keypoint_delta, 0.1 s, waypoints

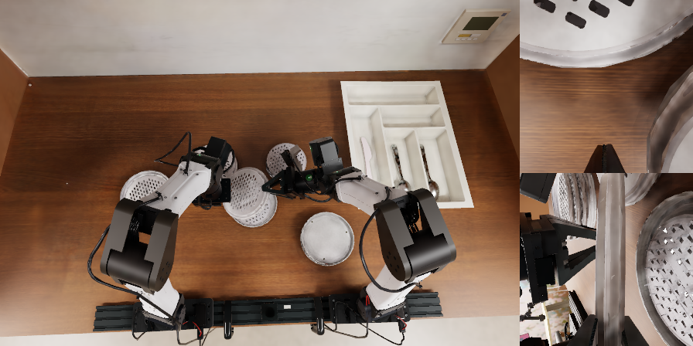R 35 831 274, -90 43 -4, 43 90 4, 12. L -111 892 258, 1 100 -1, 100 -1 5, 0. Camera 931, 2 93 36, 100 -2 0

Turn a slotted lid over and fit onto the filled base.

R502520489505512499495490496 L507514499501500500501500499
